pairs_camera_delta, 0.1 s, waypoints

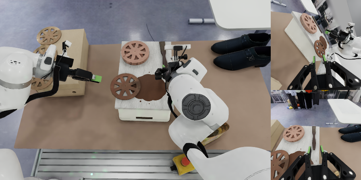R 137 -90 794, -3 -38 92, 99 -11 -1, 42. L -152 -43 794, 91 20 36, 37 -5 -93, 35. Camera 869, -4 -47 -88

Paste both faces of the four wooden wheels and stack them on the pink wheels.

R: position x=-5 y=+0 z=-1 rotation rx=+0.5 ry=+0.1 rz=+1.3 grip=+1 | L: position x=+3 y=+3 z=-3 rotation rx=-1.3 ry=+3.0 rz=-0.8 grip=+1
